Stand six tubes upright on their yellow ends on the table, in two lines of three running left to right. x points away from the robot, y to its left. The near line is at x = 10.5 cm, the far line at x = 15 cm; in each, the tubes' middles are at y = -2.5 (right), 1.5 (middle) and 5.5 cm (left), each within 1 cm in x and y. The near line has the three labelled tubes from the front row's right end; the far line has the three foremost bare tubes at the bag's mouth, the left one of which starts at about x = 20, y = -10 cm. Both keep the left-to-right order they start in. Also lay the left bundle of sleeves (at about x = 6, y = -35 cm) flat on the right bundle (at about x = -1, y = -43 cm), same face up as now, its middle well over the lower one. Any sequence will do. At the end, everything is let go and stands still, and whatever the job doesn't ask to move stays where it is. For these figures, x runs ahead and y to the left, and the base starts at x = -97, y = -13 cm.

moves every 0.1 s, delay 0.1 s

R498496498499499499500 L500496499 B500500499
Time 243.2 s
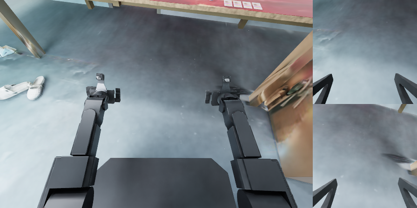C559 R575631348513553584598483496099e577605231 L434630351492554584599512501099e428606233

R499495495498497499500 L501490499498500500500
R494481492497493497500 L502477496496501499495
R495472488494491495500 L503463496496501499495
R494459484494488493491 L504447495496501499492
R491451482494485492491 L503438494495501499495
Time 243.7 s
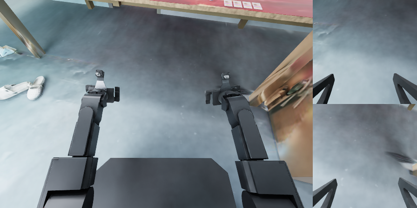C559 R571625345505561579598481508097e581604230 L436625346494564576599511499093e428606234

R488447482494484492491 L501427497496501500491
R489447482494484492500 L500426496496501500494
R487444485495483492494 L500428495496501499491
R489442487495484491500 L501431494495501499494
R488444487495484492493 L501431494494501500489
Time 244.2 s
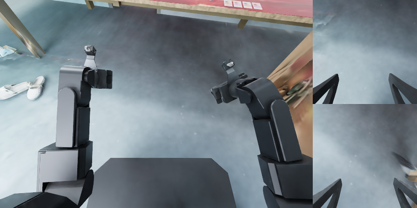C559 R562603333490576565588476541083e596596236 L439598341497578562600506497078e422599246

R487447486495484492495 L502432494494503502493
R488450487494484492493e569429546 L489439482485504510487e358297580
R489452488494484491495e584396553 L487440475480501508490e412301565
R500456488494483483493 L486443472477498507485e452325544
R488460488493483489495 L480442475479496507491e475353523
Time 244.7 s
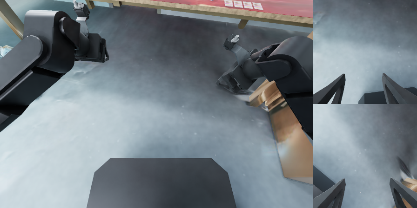C559 R555579326482586547569477568071e619568256 L447571340508586550599498489056e385552275

R479466488492483492492e514418542 L483446484485497506488e490393507
R487466491492485490495e508417535 L493454494493500504493e500431500
R492465496493486490493 L500477493492500500492
R489470498493486492495 L498481499495499501500
R495485503496493495500 L500489500497500500500
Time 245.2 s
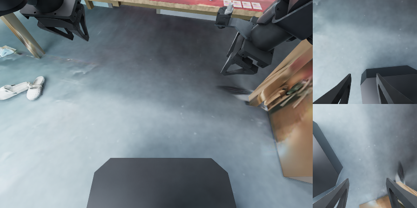C559 R544560318481595525540484590058e625528276 L444550333503596529600500490039e381509281

R491483504496493495495e488459517 L498490502500500500500
R485483498491489494495e483453519 L500495499498500500500e502482498
R489477507498492494500 L500496500e503479497
R490483506497495497500 L497492503
R493493500494494497500e488474508 L499498500
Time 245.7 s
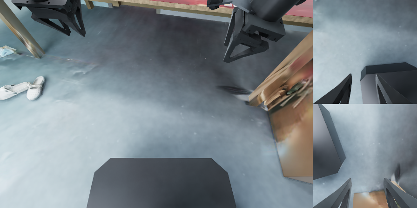C559 R538551317485598512523491597051e620508283 L444547333503596526600500491038e381500280

R492486504497494496500e486469508
R494487506499497497500 Le502486497
R494493504498498498494 Le503482497
R496495502497498499494e491480503 L497494503
R495493504499497499500e490475502 L501498501
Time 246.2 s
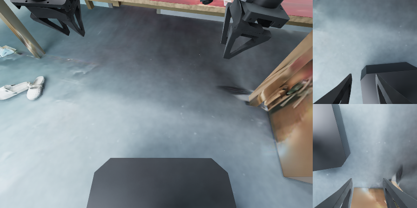C559 R535547315488599504514498599047e615499286 L444547332502597526600500491038e382496279

R498490505500498497500
R496496504 L501502500e503484497
R496497503499499499500e490481502 Le504481497
R496496502498498499500e489476500 L498495502
R500494506 L502499501
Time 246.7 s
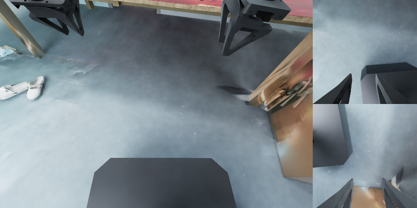C559 R534544315490600500509501600045e612490286 L443547333502596526600500491038e383493278

R498498506 L502502499
R500502504 L501502499
R499501503 L501502499
R499501503
R499501503
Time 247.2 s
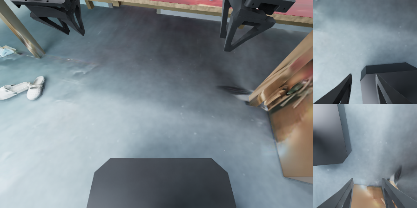C559 R534543315491600501508500600045e610486286 L444547333502597526600500491038e383492278

R499501502
hold
hold
B505499500
B510499500
B515498500
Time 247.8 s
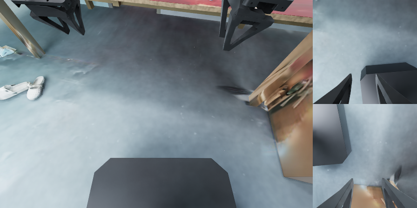C559 R533543316491600501509500600045e610486287 L444547333503597526600500491038e383491279

B518498501
B520497501
B520497501
B521497501
B521497501
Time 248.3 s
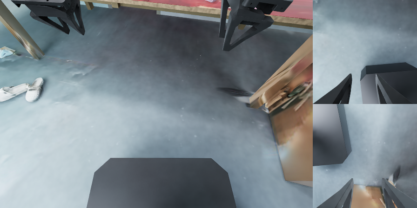C560 R538545316491600501508500600045e615488286 L449549332502597526600500491038e388493278

B521498501
B521498501
B520497501
B520497501
B520497501
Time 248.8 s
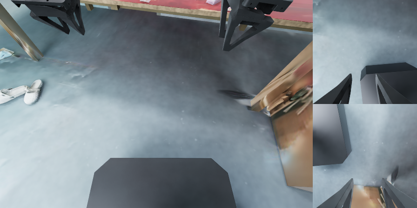C559 R539543318491600501509500600045e616486288 L450547335503597526600500491038e389491281

B520497501
B521497501
B521497501
B521497501
B521497501
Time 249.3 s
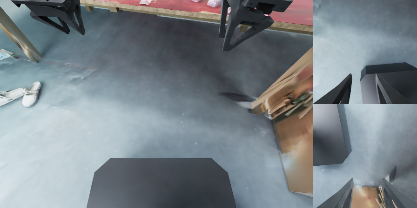C560 R537545315491600500508500600045e614489286 L448549331502597526600500492038e387494277

B520498501
B520498501
B520498501
B520497501
B521497501
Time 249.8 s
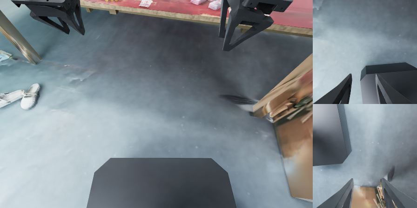C559 R541546320491600501510500599045e617490289 L451550338503597526599500490038e390495284

B521497501
B521497501
B520497501
B520497501
B520497501
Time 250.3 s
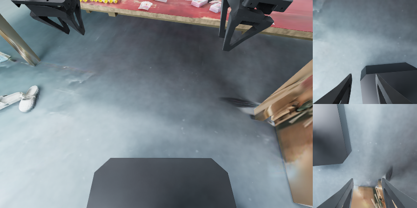C559 R537543316491600500508500600045e614487287 L448547333502597526600500491038e387492278

B520497501
B521497501
B521497501
B521497501
B521498501
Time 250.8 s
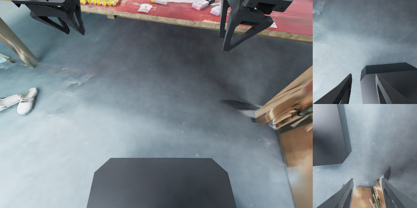C560 R538539314491600500508500600045e615483284 L449543330502597526600500491038e388488276

B520498501
B520498501
B520497501
B520497501
B520497501
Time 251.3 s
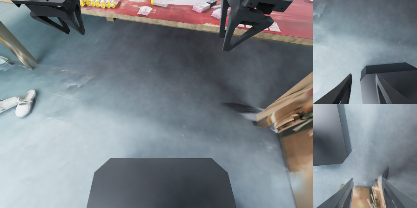C560 R536545316491600500508500600045e613489286 L447549332502597526600500491038e386493277

B521497501
B521497501
B521497501
B521497501
B520497501
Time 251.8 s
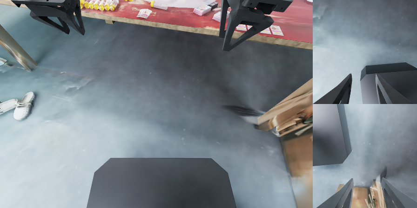C559 R537543315491600500507500600045e614487287 L447547331502597526600500492038e387492276

B520497501
B520497501
B520497501
B521498501
B521498501
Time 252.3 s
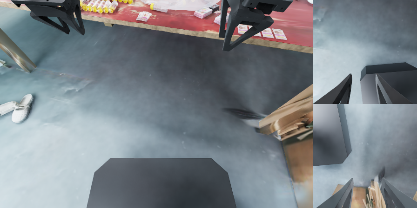C560 R537544315491600501509500600045e614487285 L448548333503597526600500490038e387492279

B521498501
B521497501
B520497501
B520497501
B520497501
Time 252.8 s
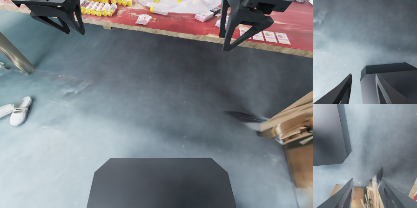C560 R540545317491600500508500600045e617488287 L451549333502597526600500491038e390493279

B520497501
B521497501
B521497501
B521497501
B521497501
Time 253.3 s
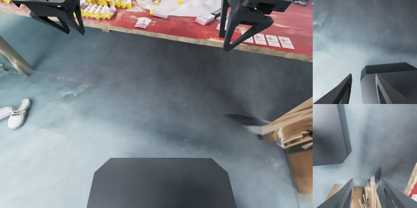C559 R538543316491600500508500600045e615487286 L449547332502597526600500491038e388492278

B520497501
B520497501
B520498501
B520498501
B520498501
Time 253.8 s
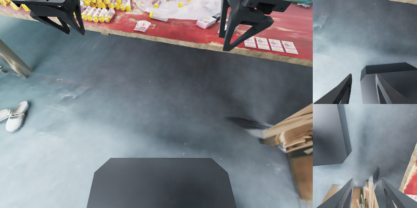C560 R539545314491600501510500600045e615489284 L449549332503597526599500490038e388494278

B521497501
B521497501
B521497501
B521497501
B520497501
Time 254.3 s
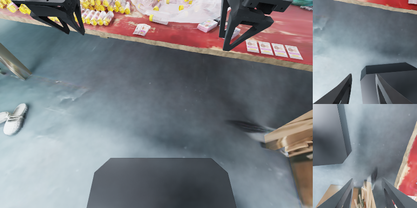C560 R539545315491600500508500600045e616488286 L449548331502597526600500492038e389493277

B520497501
B520497501
B520497501
B520497501
B521497501
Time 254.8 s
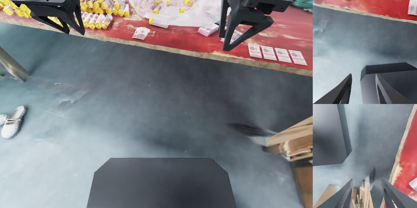C559 R541543314491600500508500600045e618487284 L452547330503597526600500491038e391492276

B521497502
B521498502
B521498501
B520498501
B520497501
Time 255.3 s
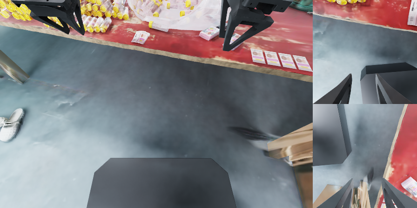C560 R534544314491600500506500600045e612487286 L445548328502597526600500493038e385492272

B520497501
B520497501
B521497501
B521497501
B521497501
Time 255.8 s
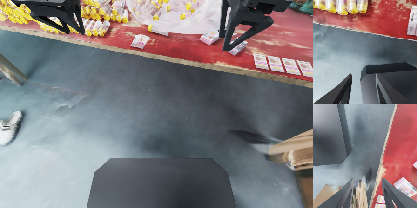C560 R537544315491600501509500600045e614487285 L448548332503597526600500491038e387492278

B521497501
B520497501
B520497501
B520497501
B520497501
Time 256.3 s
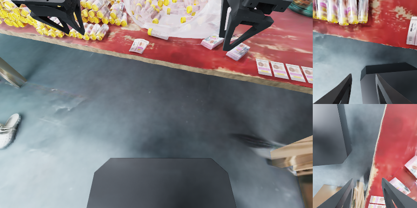C559 R538544319491600501509500600045e614487289 L449547335503597526600500491038e388492281

B520497501
B520497501
B521498501
B521498501
B521498501
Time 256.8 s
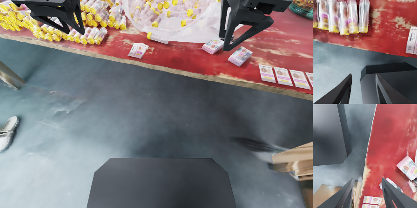C559 R540542315491600500508500600045e617486286 L451546331502597526600500492038e390491276

B521497501
B520497501
B520497501
B520497501
B520497501
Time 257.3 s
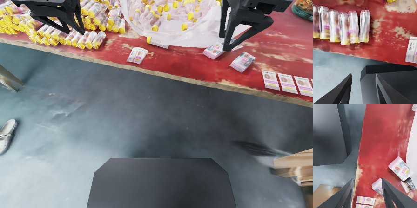C559 R536542314491600500508500600045e613486285 L446546331502597526600500491038e386491276

B520497501
B521497501
B521497501
B521497501
B521497501
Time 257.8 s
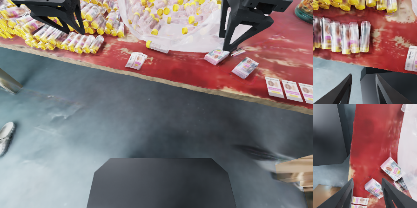C559 R540542318491600500508500600045e617486288 L451546334502597526600500492038e390491279

B520497501
B520497501
B520498501
B520498501
B520498501
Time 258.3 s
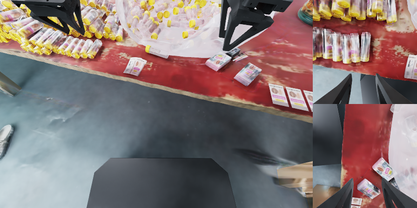C560 R538545317491600500507500600045e615489288 L449549332502597526600500493038e389494277

B521497501
B521497502
B521497502
B521497501
B515498501
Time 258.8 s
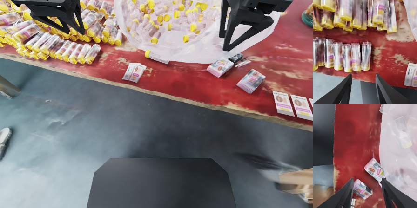C560 R538544317491600500508500600045e615488287 L449548333502597526600500491038e388493278

B510498500
B506498500
hold
hold
hold
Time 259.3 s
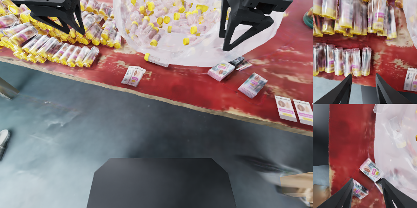C559 R538543316491600500508500600045e614486287 L448547332502597526600500491038e388491278

hold
R498502502500499499500 L501503501498500500500
R496504504501498497500 L501505502496501500500
R490508508501495494500e477483511 L503512506490502501500
R485512511500492492500e466478516 L504517510486502501500e517491516
R482509518503490488500 L505520514485501502500e522490520
R478510523504489488500 L501516516487500503500
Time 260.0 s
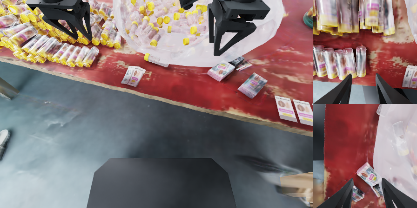C559 R534547318500600500498500600045e605482291 L451552333503599510599499485038e392490282

R476514522502489488500 L501513513491500501500
R475516521501489488500e442485519 L499516509493499501500e514495511
R476515521501490488500e440481514 L498517502495499501500e510494506
R482505522504491487500 L496509504
R486500518504495493500 L499500503
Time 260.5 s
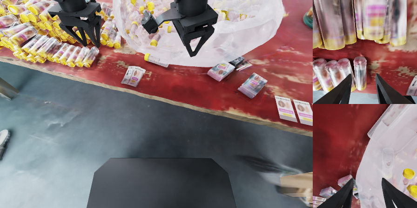C559 R522554327520598505475500597045e580477301 L452559337500600497599500484038e400488289

R490503514503497495500e468487500
R491503512502496495500e466485498 Le503493499
R492498512504495493500 Le503493499
R493497510503497496500 L497498502
R498502508501499497500 L499500502
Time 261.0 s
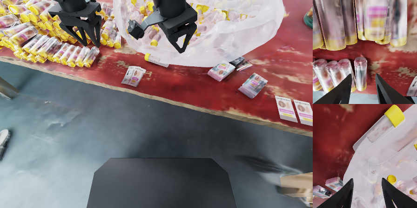C559 R516556331528595510467500594045e565474303 L452560337500600497599499484038e400486289

R498504507501499498500e485496499
R497506506501498497500e484497499
R499503505502498496500
R499501505
R502503504
